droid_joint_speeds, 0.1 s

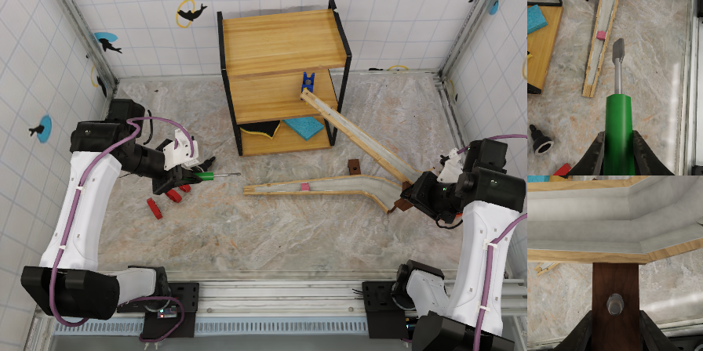R joints -20 52 61 -81 -26 13, 173 -292 215, 41 31 -86, -39 -79 -47, 30. L joints -5 71 78 -83 40 70, 208 179 266, 13 -66 -74, -98 -19 -1, 18. Camera -179 5 951, 49 3 -87, 0 -100 -4

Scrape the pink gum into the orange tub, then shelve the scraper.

[1.11, -0.07, -0.12, 0.22, 0.65, 0.76, 0.83, 0.00, 0.00, 0.00, 0.00, 0.00, 0.00, 0.95]
